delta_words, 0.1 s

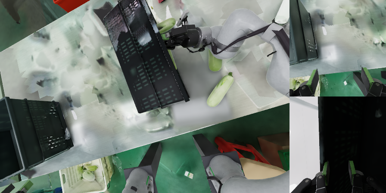R -53 515 274, -90 -41 -17, -40 91 -8, 43. L -579 390 -299, -14 88 45, 97 2 26, 87. Camera 857, -22 97 7, 97 22 0

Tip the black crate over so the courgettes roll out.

R right 27 up 4 away 11 tipaway 1 cw 5 tipright 8 open 10 L right 0 tipaway 0 open 1
